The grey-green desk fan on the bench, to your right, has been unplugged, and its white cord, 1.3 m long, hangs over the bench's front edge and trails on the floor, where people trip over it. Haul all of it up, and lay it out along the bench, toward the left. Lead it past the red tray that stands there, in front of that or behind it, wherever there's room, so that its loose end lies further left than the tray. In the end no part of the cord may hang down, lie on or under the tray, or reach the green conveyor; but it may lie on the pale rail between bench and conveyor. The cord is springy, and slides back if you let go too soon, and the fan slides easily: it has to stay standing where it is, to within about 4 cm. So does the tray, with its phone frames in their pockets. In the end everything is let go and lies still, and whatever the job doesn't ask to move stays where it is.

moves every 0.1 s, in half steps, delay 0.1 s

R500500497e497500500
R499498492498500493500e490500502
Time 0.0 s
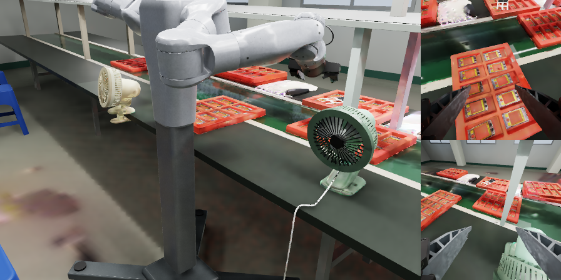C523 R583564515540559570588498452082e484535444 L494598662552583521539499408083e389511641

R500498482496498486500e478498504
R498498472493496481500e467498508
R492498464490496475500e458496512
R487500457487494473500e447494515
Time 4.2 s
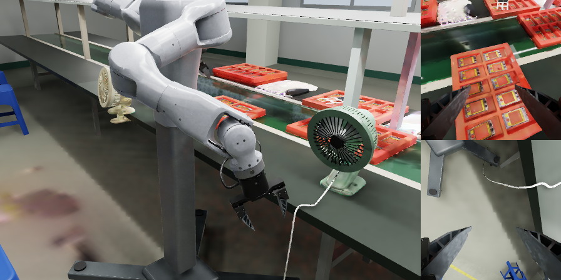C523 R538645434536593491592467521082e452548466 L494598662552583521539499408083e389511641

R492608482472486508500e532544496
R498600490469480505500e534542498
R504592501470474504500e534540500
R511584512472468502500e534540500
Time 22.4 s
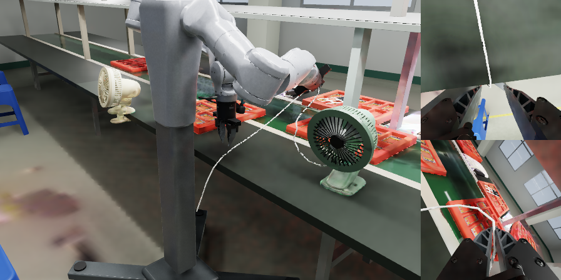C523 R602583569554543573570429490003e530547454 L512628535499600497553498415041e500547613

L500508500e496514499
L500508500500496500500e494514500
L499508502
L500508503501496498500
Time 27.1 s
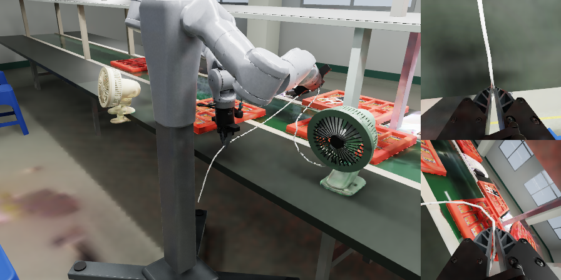C523 R602583569554543573570429490003e530547454 L512630543504600501553499415004e497546619

L507420583503522487498e487408576
L506424587505526485498e477400578
L507426593506528484498
L505428592506528484498
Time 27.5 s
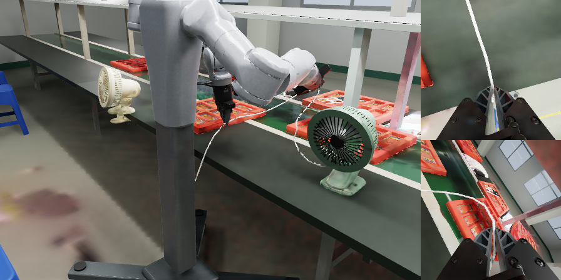C523 R602583569554543573570429490003e530547454 L513614559513599502535497406004e492530634

L508428592504528483498
L508428592504528483498
L507428593504526483498e400412567
L505428592504526483498e385418559
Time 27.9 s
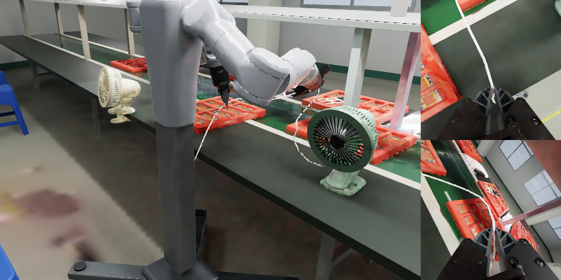C523 R602583569554543573570429490003e530547454 L514600576524597500513496401004e476515648

L507426596507526482498
L506440579505520485498
L504454562502514489498
L501476533502506494498
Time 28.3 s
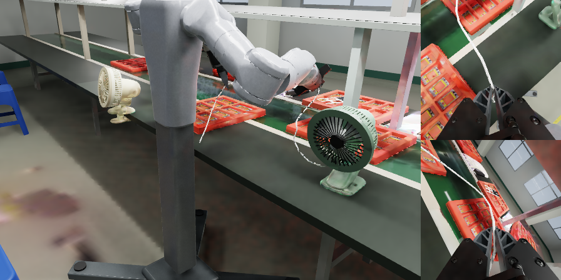C523 R602583569554543573570429490003e530547454 L515589592533594498496499400004e457505656

L500492513
hold
hold
hold
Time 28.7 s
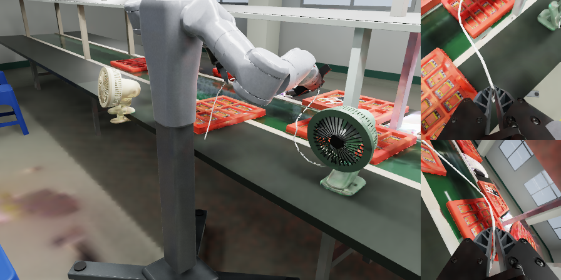C523 R602583569554543573570429490003e530547454 L515587593535594499496500400004e452505657

hold
hold
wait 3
R490504499498496499498 L496490507500504506498
R480508499494492498498 L491482513501506511498
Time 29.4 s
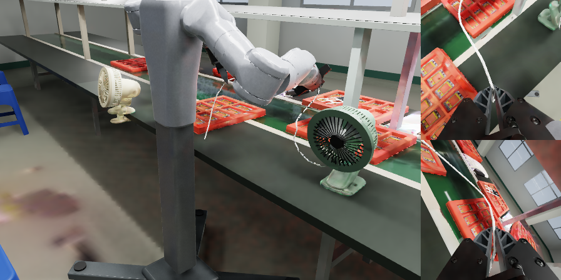C523 R602583569553543573569428491003e530547453 L514587593532595499494501400004e451504657

R474510499493490499498 L497476516499506510498
R472510499493490499498 L496478517501508508498
R470512498491490498498 L494478519502508510498
R470512498491488498498 L493476520501506511498
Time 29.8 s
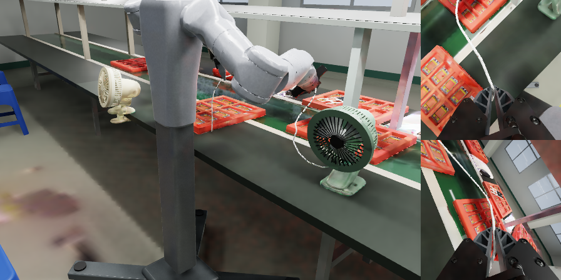C523 R597585568549546574569427500003e528546452 L512584597524597498488501401003e448501657

R470512498491488498498 L494476519501506511498
R470512498491490498498 L494476519499508510498
R479508500494494500498 L498484511500506506498
R479506500496492502498 L497488513502504504498e491474492
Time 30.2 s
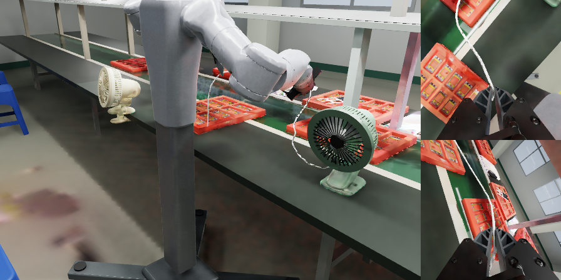C523 R592587568545550574568427508003e527544451 L510580600517599498483500401003e446498656

R474508499494490500498 L488490516502506507498e488468490
R470512498493490499498 L488488524502508510498
R469512497494492500498 L489488522502508510498
R469512497493492502498 L489488519501506508498
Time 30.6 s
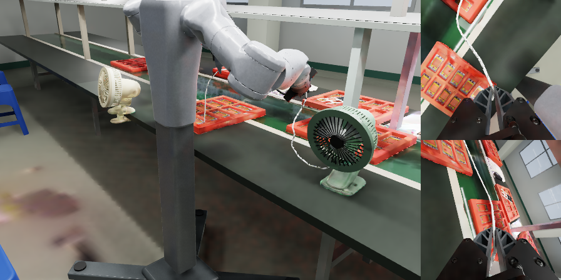C523 R587589567540553575567427516003e526543450 L507578604510599499477501403003e444493654

R470512498493490502498 L487488518501508508498e486472488
R472510499494490500498 L484492518501508508498e484452478
R470510498496492502498 L483494525502506507498
R467512498495492503498 L483496525502506507498
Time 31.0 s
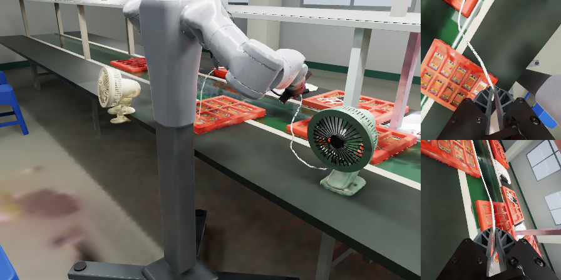C523 R581592567535556575566429523003e525542450 L504577607504600497471498404003e442486651

R469512497495492503498 L482494530506508508498
R470510498496492502498 L482494527506508508498
R470510498496492502498 L482496527505508507498
R470512498495492503498 L482496524505506507498
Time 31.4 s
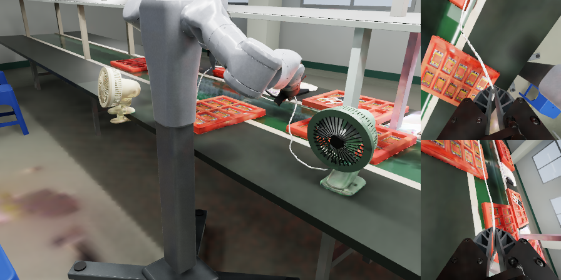C523 R575594566530560574566431529003e524541449 L500576611499600499465499406003e440474642

R470512498495492503498 L480498523503506508498e496466468
R470510498495492503498 L482498524502508507498
R469510497496492505498 L481500526503508505498
R470510498496492505498 L480500523502506507498e494484482
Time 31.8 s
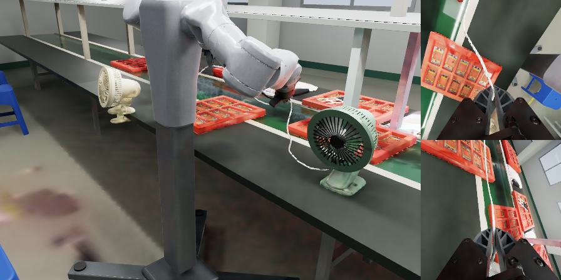C523 R571596566525563574566433534003e523540448 L497576615495600501461499408003e439469638

R470512498495494503498 L479500519502506507498e494484482
R470510498496492502498 L480500523503508505498
R467512498495492503498 L480500520500508506498
R476510498497494503498 L484500513499504504498e500484482
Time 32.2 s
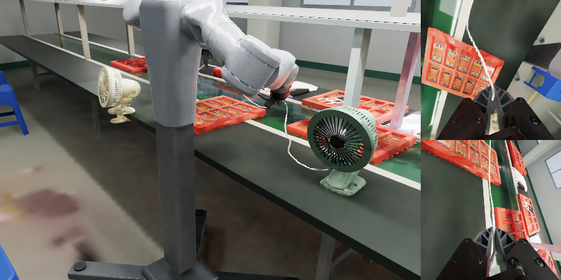C523 R565598565520566573566436539003e523540448 L493576620491600503455499411003e438467636

R476508498497494503498 L484500515500504506498e504478474
R471510496495494503498 L480500523505508507498
R469510497495494503498 L482502521502508507498
R469510499496492505498 L481502518500508506498e505480473
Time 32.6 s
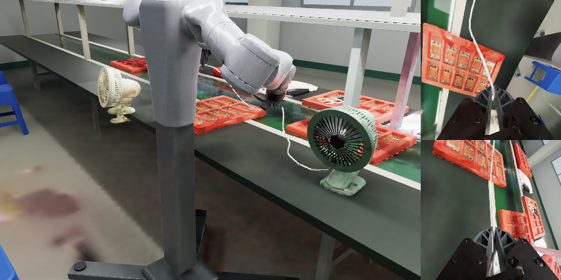C523 R560600564516568571565439544003e523539448 L489576624487599505450498413003e438464632

R467512498496492505498 L479502519500506506498e510470461
R467512498495492503498 L475500526505506507498
R466514497493492505498 L478500523503508508498
R473510498496494505498 L483500517500506506498e516478463
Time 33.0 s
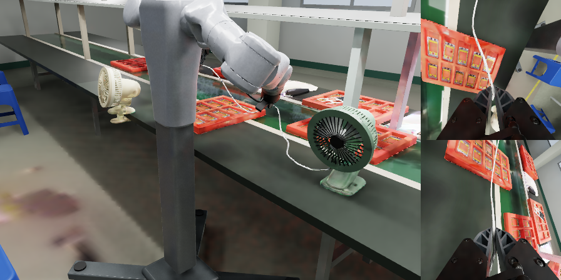C523 R554603564510571570564442550003e523538448 L484577628483598507445496416003e439461628

R473510498496496505498 L484502515500506506498e521472455
R470512498496494505498 L476502522505506507498
R467512498495494506498 L476504522502506507498
R467512498495494506498 L474504517499506507498e511490478
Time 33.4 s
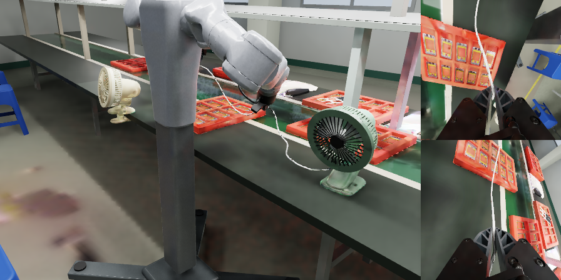C523 R550605563507573568565445553003e524537448 L481577631480598508442495419004e441458623

R467510498495494506498 L476504519500508506498e514488475
R467512498495496506498 L475502523505508507498
R467512498495496506498 L474504517502506507498
R470510498496494505498 L478504516499506507498
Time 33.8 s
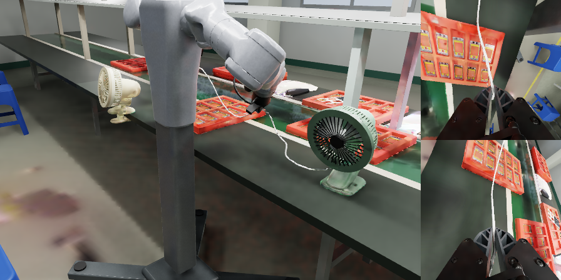C523 R544607563502576565565449557003e526536448 L476578635476597511437493422004e442457620

R472510499495496506498 L477506514499506507498
R472510499495498506498 L476508516500506506498
R470508501496498507498 L474508515500506506498
R470508501496498507498 L473508513499506507498
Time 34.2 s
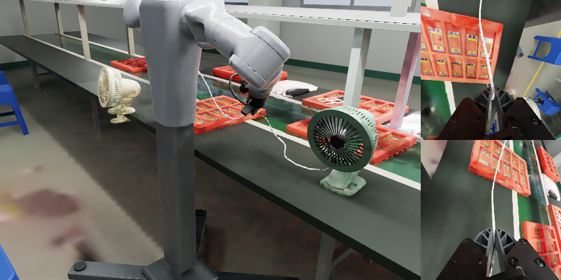C523 R538609562497578563566454560003e528535449 L472580639473596512434491426004e442457621

R473508501495498506498 L474510512499506507498
R473506501495498506498 L473510513499506507498
R473506501496498507498 L473510513498506506498
R473508501496500507498 L474508512499506504498
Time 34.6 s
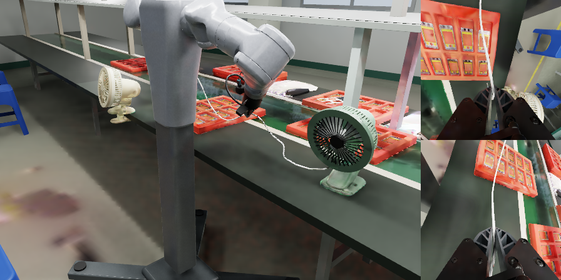C523 R534611562494580560568459561003e531534450 L468581641471595513431488429004e443457621

R475508502496500507498 L472508511500506506498
R475506502496500507498 L472510511500506506498e510500498
R477506502495500506498 L474512512498504506498
R475506502495500506498 L473510513498504506498
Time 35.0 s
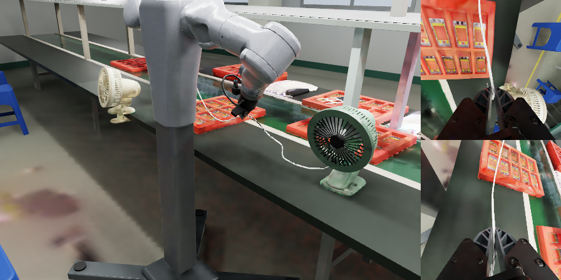C523 R529613562490581557571465562003e535533452 L462583644468594514428485432004e443458621

R475506502496500505498 L473510513500506506498
R476506500496500507498 L474510512500506506498
R476508500496500507498 L474512509498506506498
R480508501496500505498e514504512 L475512510498504506498
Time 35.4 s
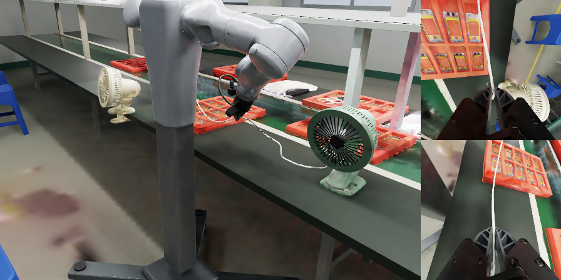C523 R523615562486582555573471562003e540532455 L457585647465592515425482436004e444458622

R482506503496500505498 L474512512499504504498
R482502506498502506498 L474512512499506504498
R478502507498504509498 L472512511498506506498e514502502
R476504506498502509498 L474512509498504506498e516504503
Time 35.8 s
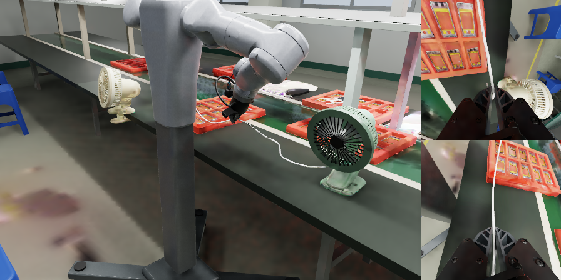C523 R520617561483584552574476563003e540535456 L453587649463592516424480438004e445459623

R479502506499502507498 L474508512500504506498
R483504504498502506498 L478508510500504506498
R483504501496502505498 L479508509499504504498
R485504505498502506498 L482508508
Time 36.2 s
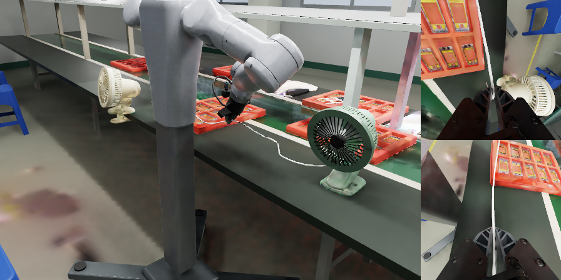C523 R516618561480584550576481562003e537541455 L448589651461590516422477441004e447460624

R485502505 L483506507500502503498
R489502504499502504498 L486508504499504504498
R492502501 L490506502
R490502502 L492504503
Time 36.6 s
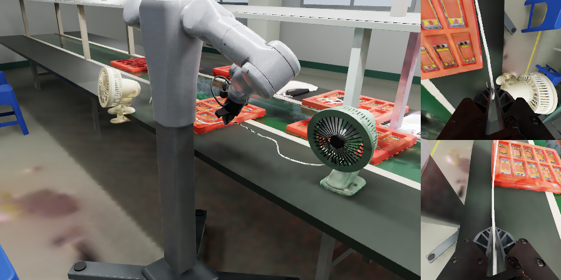C523 R514618562478584549577484562003e535544456 L445590652459590517422475443004e448460625

R490504502497502503498 L492504506
R490502502 L490504505500502503498
R492500503500502503498 L490504505
R492502501 L492504506
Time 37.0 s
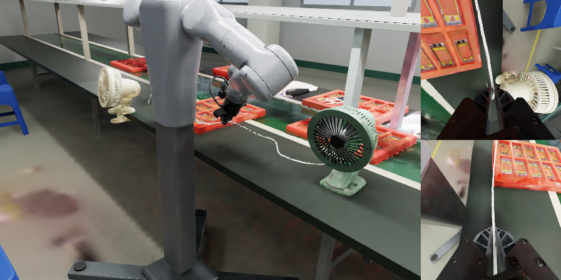C523 R512619562477585548578486561003e535546456 L443591653458589517421474444004e448461626

R492502501499500504498 L493504505499502502498
R492502501 L493504505
R494502500 L493504505
R494502500499502502498 L493504505502502501498
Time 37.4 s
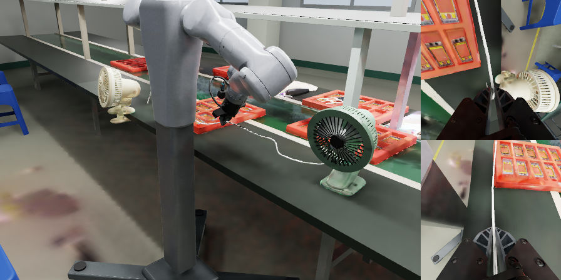C523 R511619562476584548578488562003e534547456 L442592654458589517421473445004e449461626

R494502500 L495504503
R490500502500500503498 L493502502
R492502501499500504498 L492502503499502502498
R492502501 L492502503
